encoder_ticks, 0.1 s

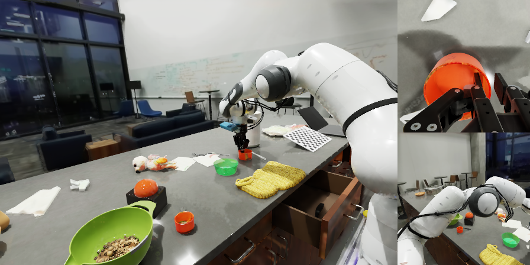R joints -19 50 -16 -72 14 119 77, 650 -373 28, -1 0 -100, 92 -39 0, 22. Camera 15 488 410, 73 -64 -23, -67 -74 -7
1831,2612,1868,1229,2206,3406,2920,22

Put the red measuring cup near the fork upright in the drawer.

1833,2609,1867,1225,2207,3407,2925,0
